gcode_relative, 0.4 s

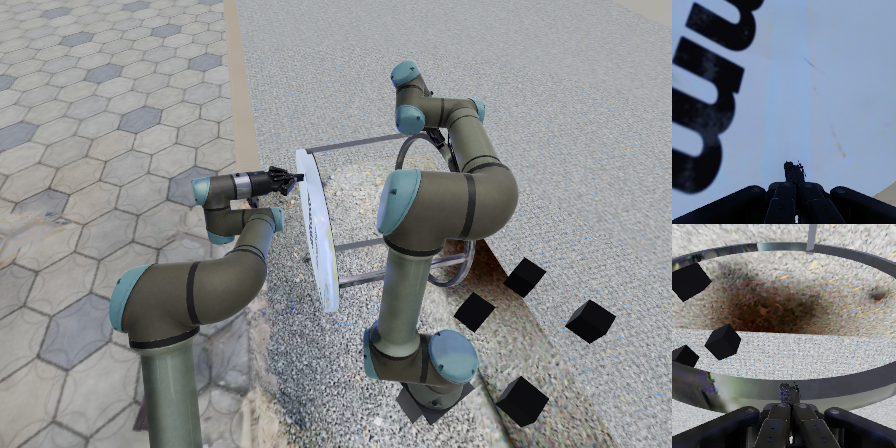R 510 -670 620, -19 -51 -84, 95 -31 -2, 1. L 666 -219 580, -6 -96 -26, 100 -5 -2, 1. Camera -69 118 1321, 53 -34 -77, -54 -84 0

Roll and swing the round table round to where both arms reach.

T1 G91 G1 X1.6 Y-0.8 Z-0.3 A0.0 B0.0 C0.0 S0.0
T2 G91 G1 X1.7 Y-0.8 Z0.2 A0.0 B0.0 C0.0 S0.4
